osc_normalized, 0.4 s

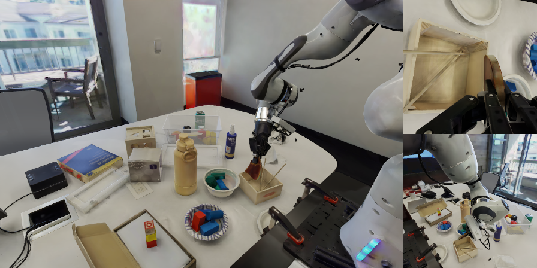R 422 -125 141, -29 55 -78, 14 83 53, 11. Camera 30 523 648, 66 -58 -47, -65 -76 2

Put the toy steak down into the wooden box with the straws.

[0.025, -0.011, -0.227, 0.000, 0.000, 0.000, 1.00]
